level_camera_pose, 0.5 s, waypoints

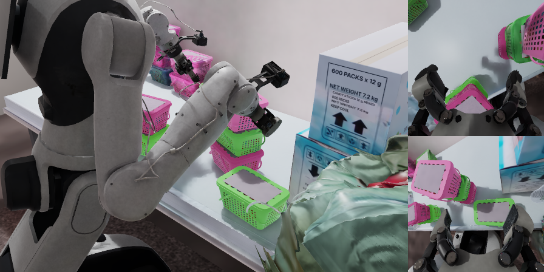R 149 501 1002, 41 61 68, 62 36 -70, 102. L -50 552 1438, 50 86 12, 33 -6 -94, 115. Camera 833, -1 49 87, 100 1 0
R537625500541561568562536430102 L488638610550586512533494406115

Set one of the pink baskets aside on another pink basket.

R535617516512570570553555436082 L494630602544590505533489406106
